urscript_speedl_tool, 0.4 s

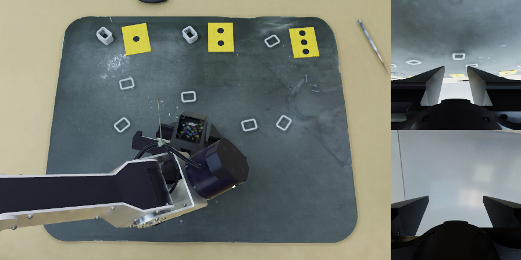R 350 532 244, 18 -2 98, -98 12 18, 88. L 0 674 254, 18 65 74, -97 -1 25, 35. Camera 706, -1 94 35, 100 1 0

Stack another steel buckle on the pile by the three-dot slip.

speedl(in_tool([0.000, 0.000, 0.000, 0.00, 0.00, 0.00]), a=5) # right
rq_move(0) # right
speedl(in_tool([0.022, 0.010, -0.016, 0.01, 0.00, 0.00]), a=5) # left
rq_move(151) # left
